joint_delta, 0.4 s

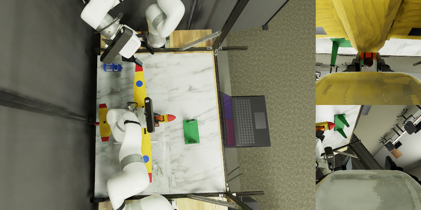R joints -56 -33 -51 58 108 297, 49 -219 453, -74 48 -47, -67 -41 62, 73. L joints 21 24 -77 -45 75 128, 13 10 148, -71 -4 -71, 6 -100 -1, 25. Camera 16 134 1284, -1 -17 -98, -100 3 0

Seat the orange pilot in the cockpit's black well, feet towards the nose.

R500500500500500500501 L499505504498494505475
